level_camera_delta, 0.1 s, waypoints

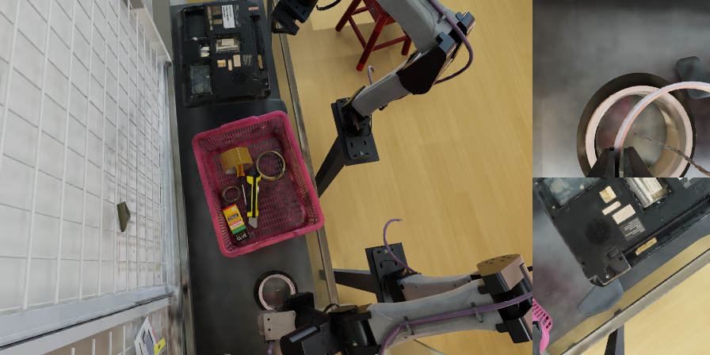R 43 618 570, -43 88 21, 46 1 89, 89. L 34 813 -100, -52 84 11, -8 -18 98, 4. Camera 928, 0 96 27, 100 0 0

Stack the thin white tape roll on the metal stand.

R500500500500499500501 L494543494497502507496
